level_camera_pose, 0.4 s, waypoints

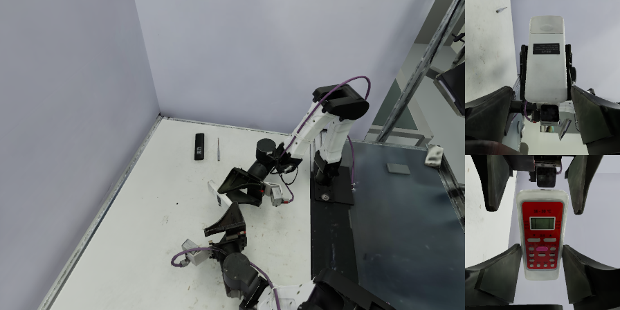R -18 642 434, -55 2 -84, -2 -100 -1, 54. L 7 649 378, -25 2 97, -3 -100 1, 86. Camera 826, 1 73 68, 100 -1 0
R496660358445502416498400499054 L502662345475502597497400501086

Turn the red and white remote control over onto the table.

R495660359445501417498400499035 L500661345474501596498400501085
